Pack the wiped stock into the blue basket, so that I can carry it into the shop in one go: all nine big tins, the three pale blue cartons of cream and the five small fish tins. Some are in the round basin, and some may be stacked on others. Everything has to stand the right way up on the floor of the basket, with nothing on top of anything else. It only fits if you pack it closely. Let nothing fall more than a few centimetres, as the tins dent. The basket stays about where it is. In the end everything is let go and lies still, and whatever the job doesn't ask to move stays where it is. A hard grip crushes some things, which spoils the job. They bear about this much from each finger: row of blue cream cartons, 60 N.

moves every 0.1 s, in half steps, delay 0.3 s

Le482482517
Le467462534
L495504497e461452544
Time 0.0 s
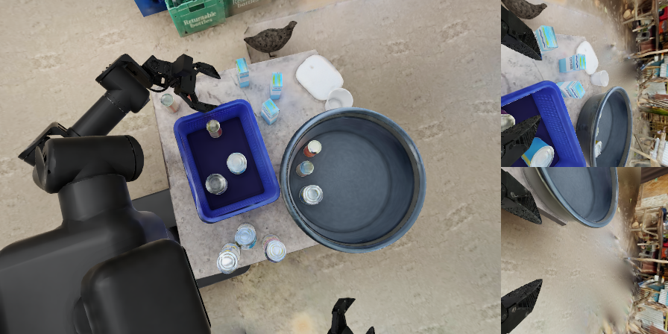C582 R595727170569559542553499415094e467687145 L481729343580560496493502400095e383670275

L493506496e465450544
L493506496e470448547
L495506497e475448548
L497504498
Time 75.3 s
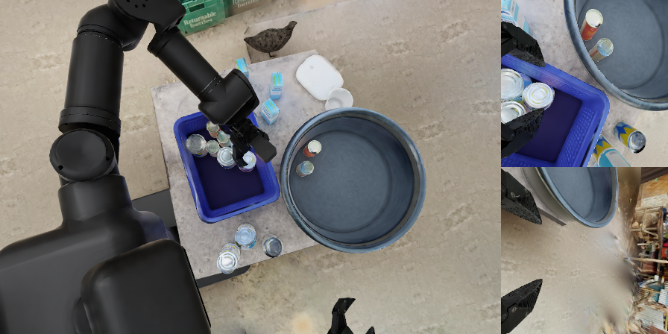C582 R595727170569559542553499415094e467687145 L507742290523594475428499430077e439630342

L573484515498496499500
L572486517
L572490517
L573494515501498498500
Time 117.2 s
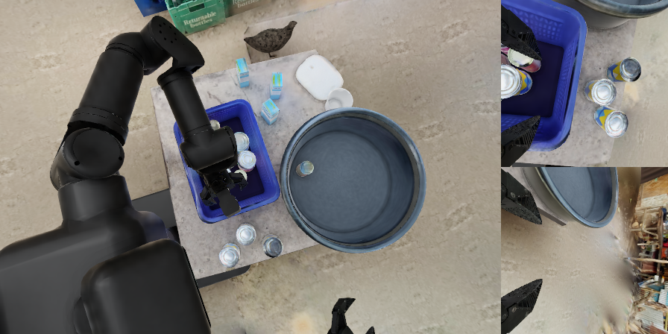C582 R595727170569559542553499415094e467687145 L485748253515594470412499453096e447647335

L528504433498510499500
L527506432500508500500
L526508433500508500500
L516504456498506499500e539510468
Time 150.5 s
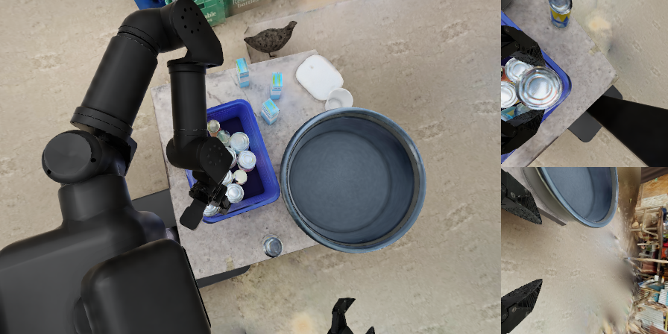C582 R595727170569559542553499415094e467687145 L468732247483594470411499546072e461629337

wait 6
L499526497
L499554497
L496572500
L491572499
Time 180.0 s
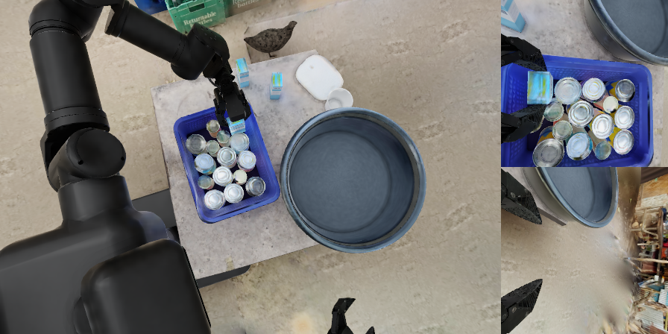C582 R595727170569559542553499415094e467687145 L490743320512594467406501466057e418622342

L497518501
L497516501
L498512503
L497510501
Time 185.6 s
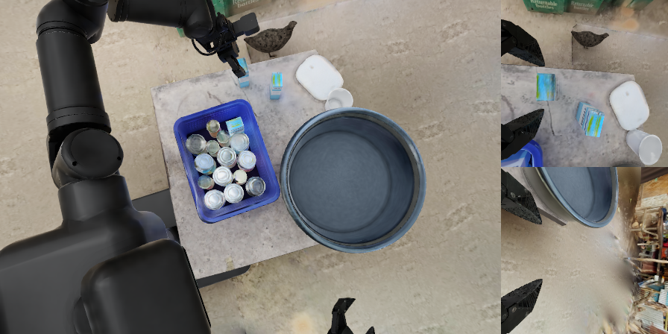C582 R595727170569559542553499415094e467687145 L495742378532594509528500404079e421623342

L507500497
L507500497
L506500499
hold
hold
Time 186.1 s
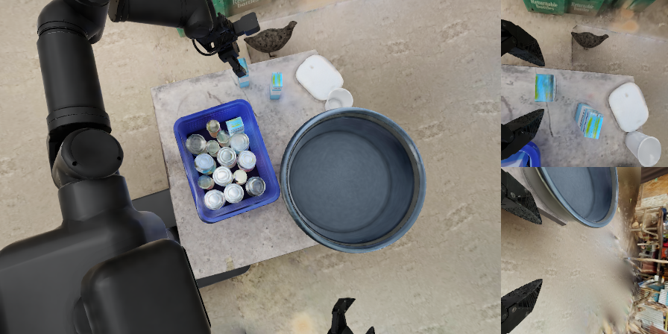C582 R595727170569559542553499415094e467687145 L495743378533594510528500404079e422623342

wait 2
L503514499
L503524499
L497524498
L496522500
L497520501
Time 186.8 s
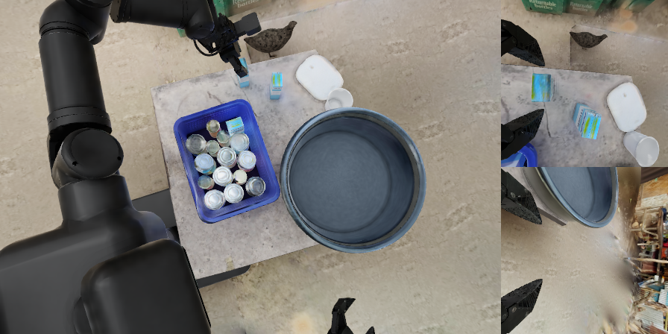C582 R595727170569559542553499415094e467687145 L497743378534594510528500404079e422624342

L497518498
L493516500
L496512500
L496514500
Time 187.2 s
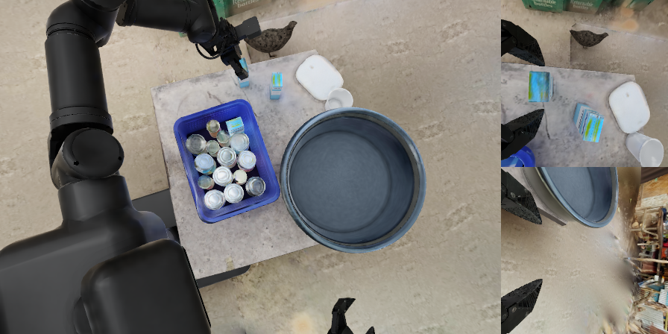C582 R595727170569559542553499415094e467687145 L497748378534594510528500404079e424626342

L497514501
L494510498
L496504500499502502460
L496500500499502502460
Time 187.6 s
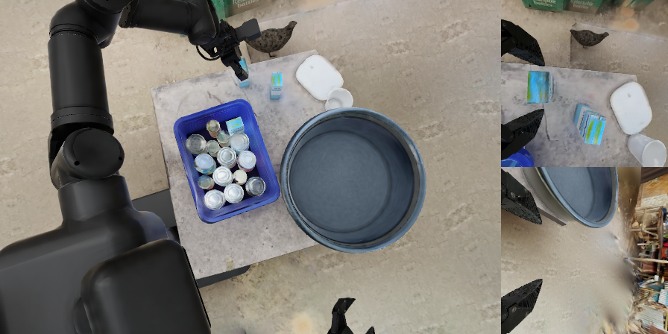C582 R595727170569559542553499415094e467687145 L497750378534594510528500404079e425627342

L497500501500500500460
L498500499500500500460
L498500499500500500460
L497500501500500500460
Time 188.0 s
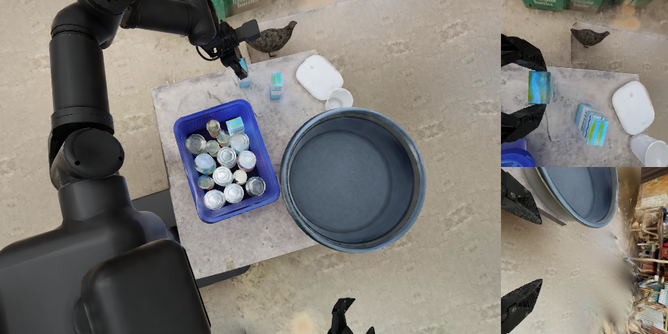C582 R595727170569559542553499415094e467687145 L497751378533594509528500404057e426628342

hold
L497482501500508500490
L498466499500516500490
L498442499503524499490
L500426496501530498490
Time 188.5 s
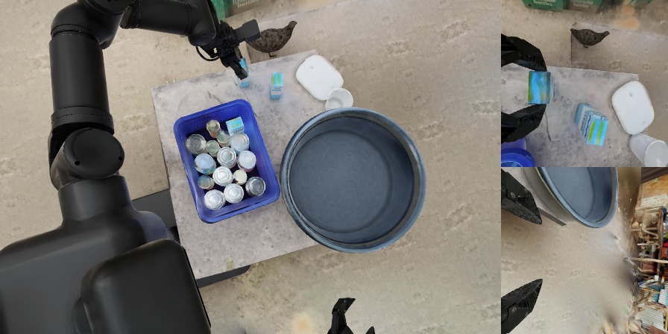C582 R595727170569559542553499415094e467687145 L496750377533594508526499404057e425627342

L494418487501534498490
L488418481502536497490
L481424467499536497490
L474430462501536498490
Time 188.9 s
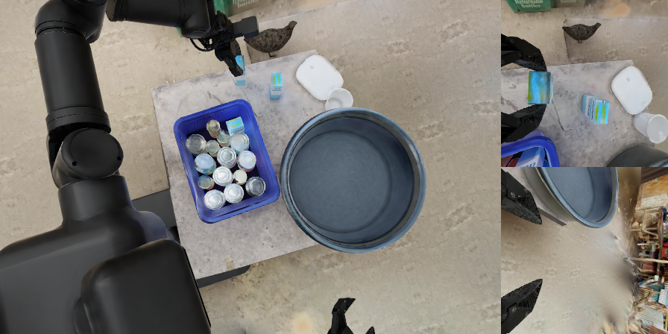C582 R595727170569559542553499415094e467687145 L494740375533594502507499400057e420621342

L473440457501536498490
L470450455501534498490
L464462451501534498490
L461468449501532498490
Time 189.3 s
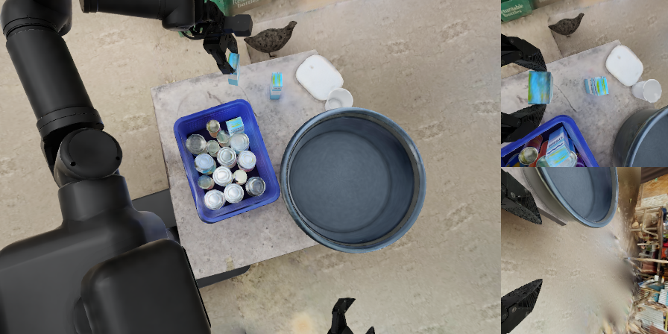C582 R595727170569559542553499415094e467687145 L489726368533594493481499402057e410612340

L458476447500530500490
L458480447500532500490
L458484447500532500490
L456486446499530502490
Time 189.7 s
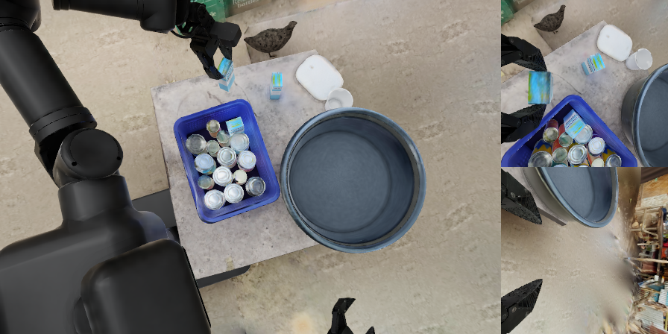C582 R595727170569559542553499415094e467687145 L482718358531594486458500409057e402605336

L454490445499530502490e471482479
L454494445498532499490e472484477
L460496444498530499490
L459498445500530500490
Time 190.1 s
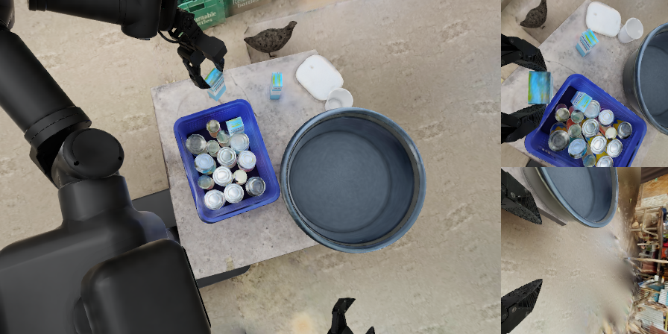C582 R595727170569559542553499415094e467687145 L473715347526594479438500422057e396599332

L455500443500532500490
L453504444500532500490
L472502466499518502490
L477504469497514501490
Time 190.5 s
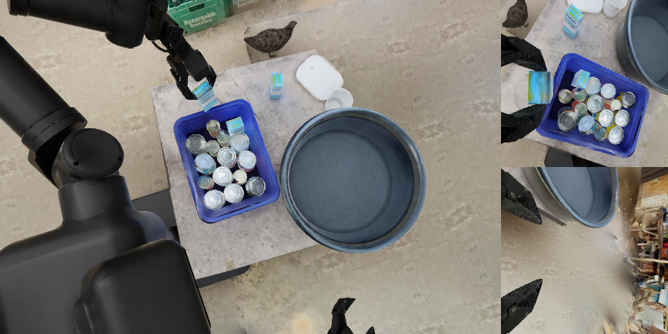C582 R595727170569559542553499415094e467687145 L465715336521594473421500438057e392595328

L477504469500518500490
L472506466500518500490
L484504480500510500490
L486506484500508500490
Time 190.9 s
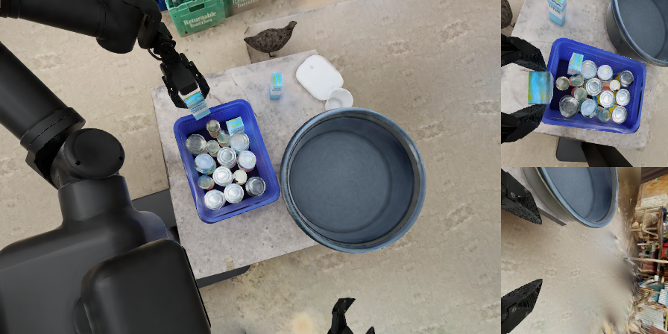C582 R595727170569559542553499415094e467687145 L458715328517594470413500451057e391593326

L488506485500510500490
L487506483498510499490
L490506486498508499490
L490506489500506500490
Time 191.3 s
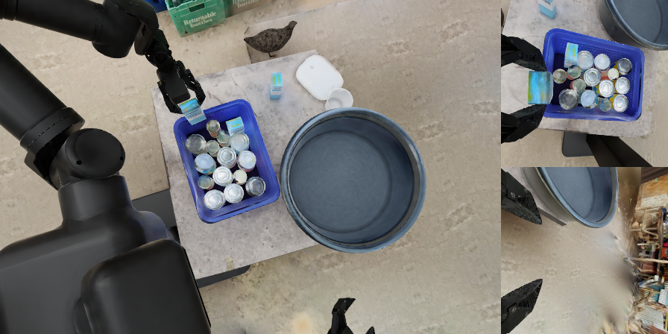C582 R595727170569559542553499415094e467687145 L455717324514594469409500459057e391592326

L494504491500506500490
L495504490500506500490
L493504489500506500490
L493504489500506500490
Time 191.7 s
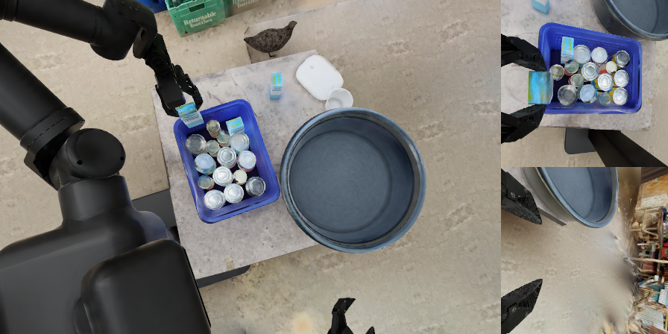C582 R595727170569559542553499415094e467687145 L453718322512594468407500464057e391591326

L497502493
hold
hold
hold
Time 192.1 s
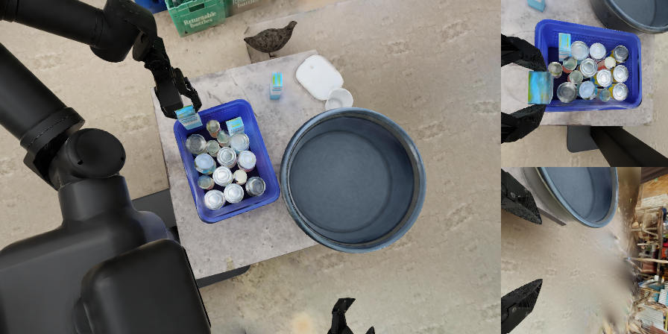C582 R595727170569559542553499415094e467687145 L451718320511594468405500468057e391592326

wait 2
L501528498498498499490
L503556499
L497570498
L496570500
L498570499
L502566497
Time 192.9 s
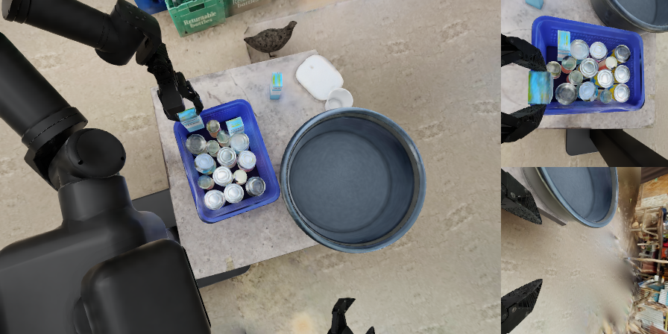C582 R595727170569559542553499415094e467687145 L452725319512594467406501467057e394596329

L502544497
L501536498
L502534501
L502534497
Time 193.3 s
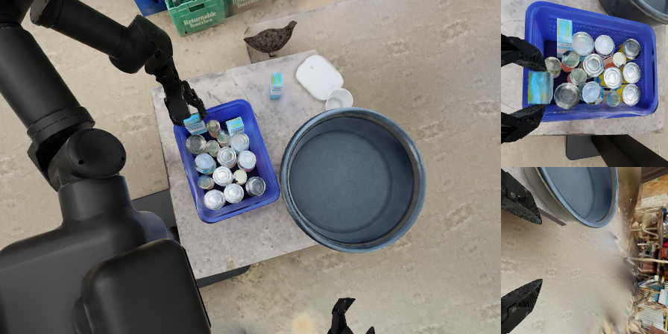C582 R595727170569559542553499415094e467687145 L453738319512594467406501467057e399604334

L501522498
L499518502
L498516503
L497516501
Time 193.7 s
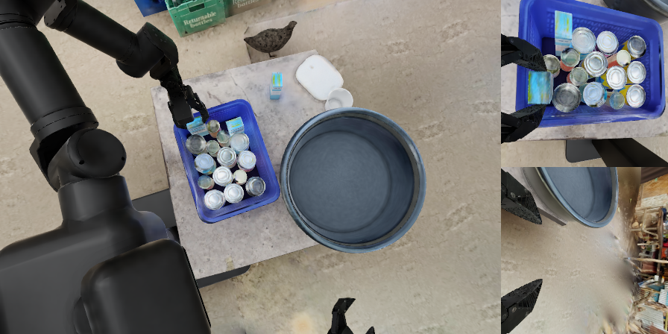C582 R595727170569559542553499415094e467687145 L454744318512594467406501467057e403608337

L497514501
L499510502
L499510502
L499512502
